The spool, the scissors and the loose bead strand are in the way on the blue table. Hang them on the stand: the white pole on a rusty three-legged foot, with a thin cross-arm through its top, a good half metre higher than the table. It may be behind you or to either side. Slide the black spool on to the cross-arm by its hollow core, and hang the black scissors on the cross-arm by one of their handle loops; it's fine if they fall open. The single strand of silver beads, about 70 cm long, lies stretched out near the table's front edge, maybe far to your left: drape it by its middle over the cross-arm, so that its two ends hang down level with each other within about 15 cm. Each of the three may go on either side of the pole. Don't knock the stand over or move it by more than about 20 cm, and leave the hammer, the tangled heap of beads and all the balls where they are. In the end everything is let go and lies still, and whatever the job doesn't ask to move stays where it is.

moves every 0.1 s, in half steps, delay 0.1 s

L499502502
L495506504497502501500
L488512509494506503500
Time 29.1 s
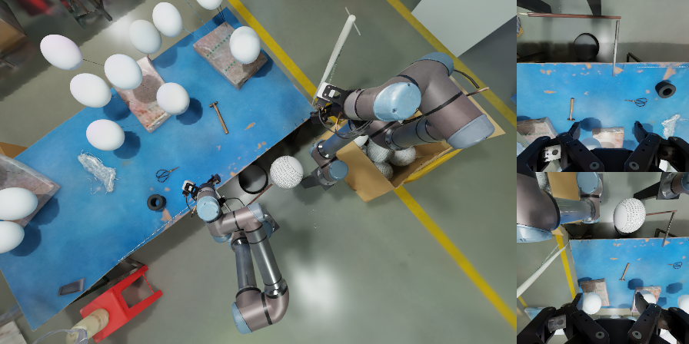C582 R548671332472588539420500440087 L425745271469587539421499438088

L477522515491512504500
L467532520487516506500
L458542524483522509500
L449554528479526508500
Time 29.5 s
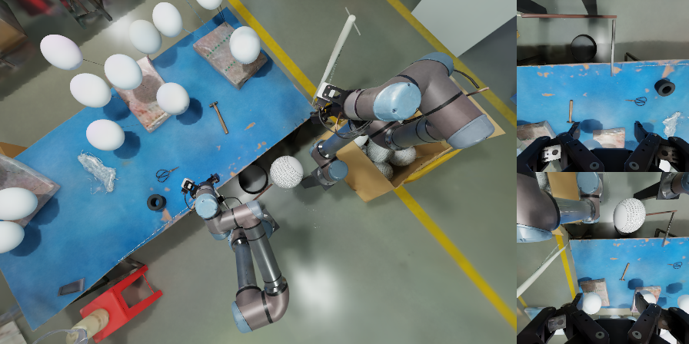C582 R548671332472588539420500440087 L422748273469588537418495443088

L438568531475530511500
L429580530472536509500
L418592528469540509500
L410604526467544508500
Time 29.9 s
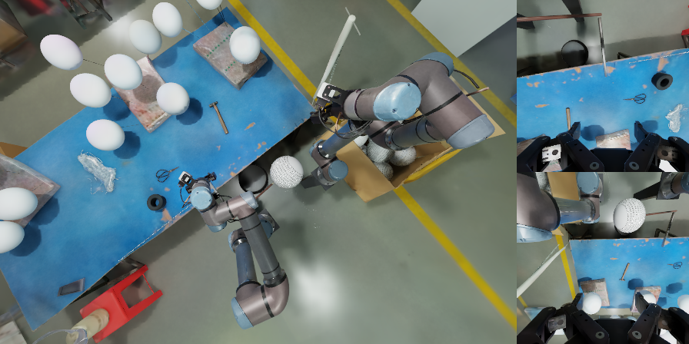C582 R548671332472588539420500440087 L416755277469590532413487453088

L402616521465548507500
L397628513465550507500
L392638506465552505500
L389648495464556502500
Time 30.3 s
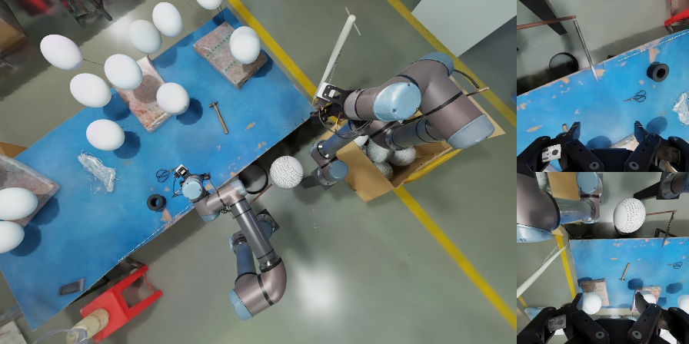C582 R548671332472588539420500440087 L404768279472593525406479473088

L386658484465558500500
L388668473466560499500
L390674463467560497500
L392680450468562495500
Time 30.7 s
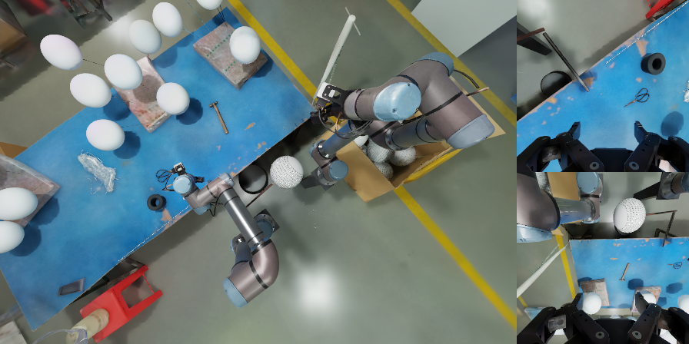C582 R548671332472588539420500440087 L391786278476596517403476499088

L398684440469562493500
L404686430473562491500
L414688421474560489500
L423686415477560489500
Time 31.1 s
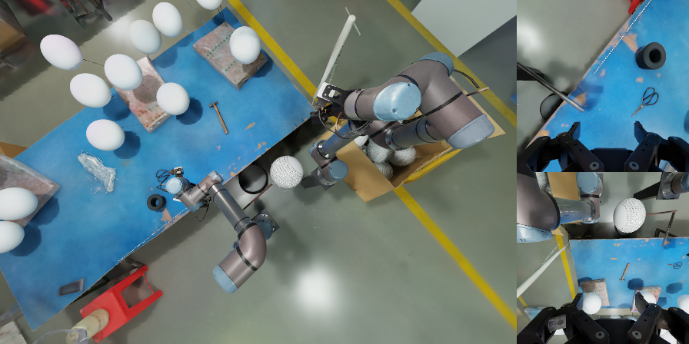C582 R548671332472588539420500440087 L378807272482598510406480527088

L433682409479558488500
L442678405482556487500
L452670404485552486500
L463660406488550486500
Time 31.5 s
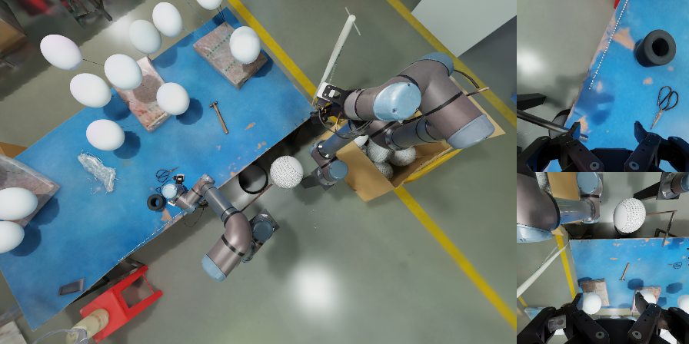C582 R548671332472588539420500440087 L369832260489599504416489553088

L472650409489546487500
L479638413492542486500
L487624420494538487500
L492608428495534488500
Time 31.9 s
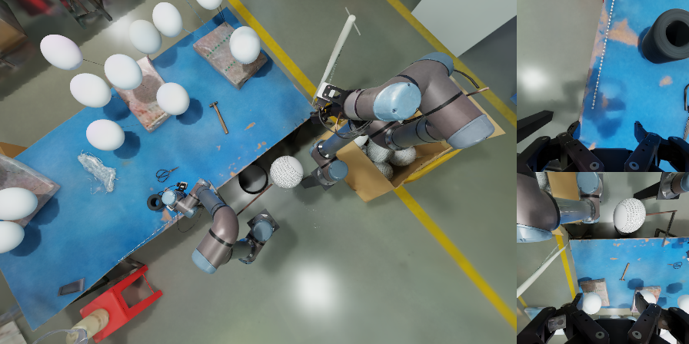C582 R548671332472588539420500440087 L365847251495600502426495567088

L494590439496528491500
L499572451497522494500
L500552465499516495500
L500532477499510497500
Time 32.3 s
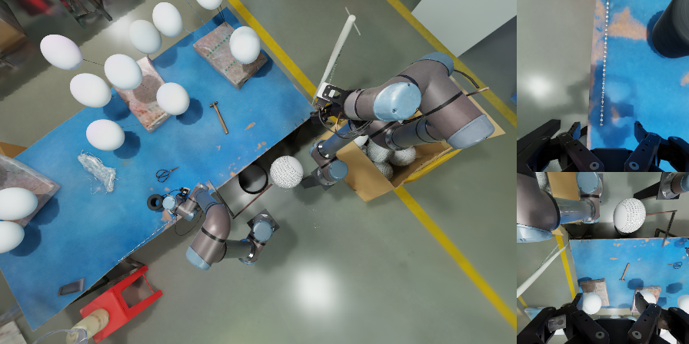C582 R548671332472588539420500440087 L365859243499600500434499575088

L501520487
L500510493
L500506496
L501504498
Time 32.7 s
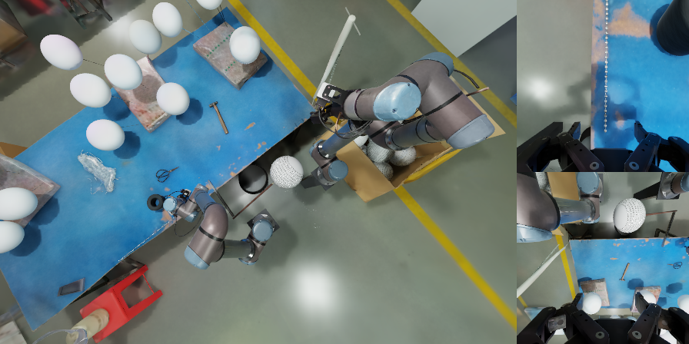C582 R548671332472588539420500440087 L364861241500600500437500578088

hold
hold
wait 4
L498508499500500500460
L498518499500498500460
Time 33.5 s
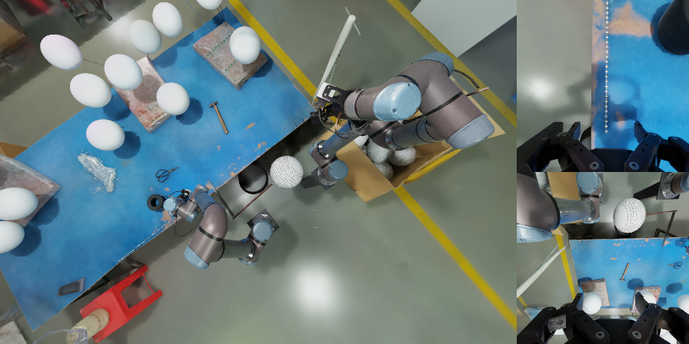C582 R548671332472588539420500440087 L365862241500600500437500578088

L498526499500498500460
L498530499
L498526499500498500460
L498526499500500500460
